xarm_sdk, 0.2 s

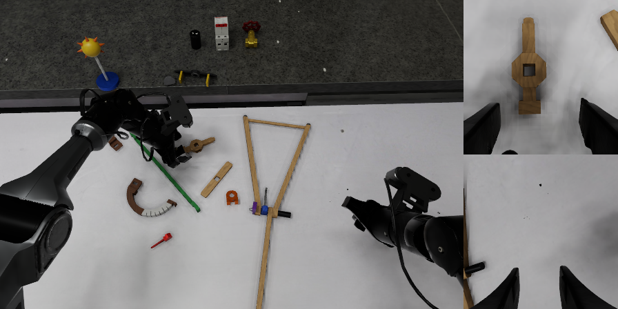R 259 -287 125, 41 2 -91, -49 -84 -24, 28. L 479 83 47, 15 -41 -90, -93 -37 2, 61. Camera 91 -23 710, 48 -2 -88, -5 -100 0
right.set_servo_cartesian([259.1, -287.4, 125.3, -165.0, -19.6, -35.5])
right.set_gripper_position(237)
left.set_servo_cartesian([479.1, 83.4, 47.5, 179.0, -26.1, -67.8])
left.set_gripper_position(522)

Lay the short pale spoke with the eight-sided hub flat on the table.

right.set_servo_cartesian([259.1, -287.4, 125.2, -165.0, -19.5, -35.5])
left.set_servo_cartesian([489.4, 77.9, 63.9, 179.8, -29.7, -67.2])
left.set_gripper_position(523)
